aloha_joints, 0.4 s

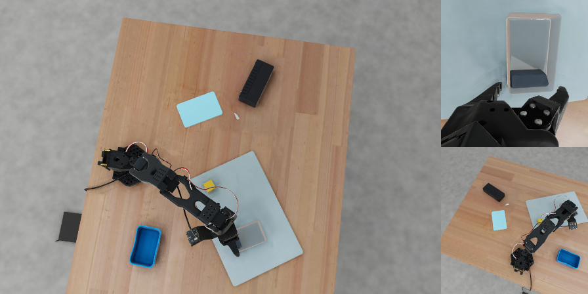R joints 28 44 -37 73 -29, 259 -143 26, 15 -8 -98, 48 -86 15, 65. Camera 245 -215 1292, -3 22 -97, 99 13 0
[0.491, 0.771, -0.644, 1.278, -0.514, 0.58]

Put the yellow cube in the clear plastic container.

[0.469, 0.519, -0.515, 1.364, -0.390, 0.53]
